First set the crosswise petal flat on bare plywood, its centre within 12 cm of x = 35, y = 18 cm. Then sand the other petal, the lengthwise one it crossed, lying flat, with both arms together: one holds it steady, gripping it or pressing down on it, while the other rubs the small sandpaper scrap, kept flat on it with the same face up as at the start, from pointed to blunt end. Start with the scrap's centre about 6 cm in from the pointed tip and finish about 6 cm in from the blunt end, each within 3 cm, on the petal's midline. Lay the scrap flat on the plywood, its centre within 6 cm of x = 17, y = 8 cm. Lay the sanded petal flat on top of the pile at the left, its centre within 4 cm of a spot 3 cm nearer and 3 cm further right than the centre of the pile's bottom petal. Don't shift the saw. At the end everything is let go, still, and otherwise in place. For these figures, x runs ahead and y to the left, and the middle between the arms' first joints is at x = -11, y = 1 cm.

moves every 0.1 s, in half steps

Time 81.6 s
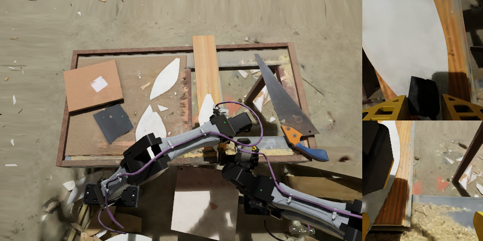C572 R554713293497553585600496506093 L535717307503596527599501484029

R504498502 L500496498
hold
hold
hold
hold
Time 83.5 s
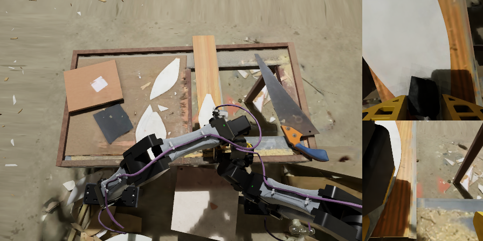C572 R552718296498551586600497504093 L534720306503596527599502483029

R500520498 L500516498
R500520498 L500516498
R502520498 L502514500
R504522498 L502514500
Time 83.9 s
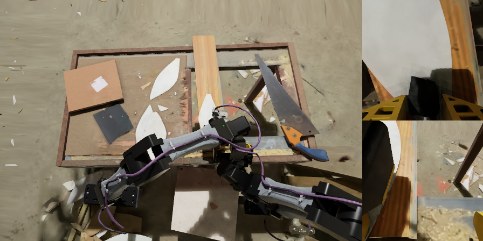C572 R551720297498551586600497504093 L534721306503596527599501483029

R502518498 L502514500
R502514498 L500514498
R502512498 L500514498
R504512498 L500514498
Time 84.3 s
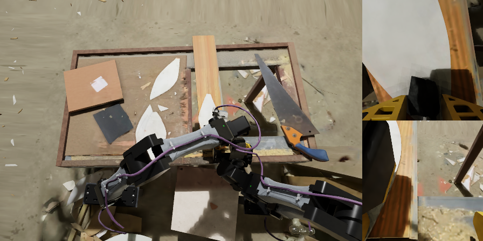C572 R551720297498551586600498504093 L534721306504596527599501483029

R504512498 L500514498
R504514496 L500512498
R504512496 L498512498
R502510496 L500510498
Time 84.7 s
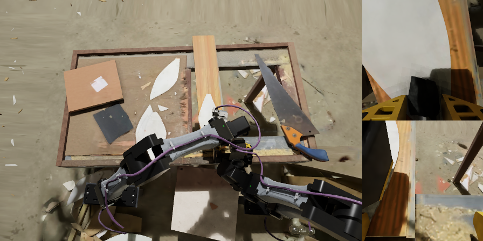C572 R552721296498551586600496504093 L535721306504596527599501483028

R500504498 L500510498
R498504498 L500508498
R498504498 L500508498
R498504498 L500508498
L500508498
L500508498
L500508498
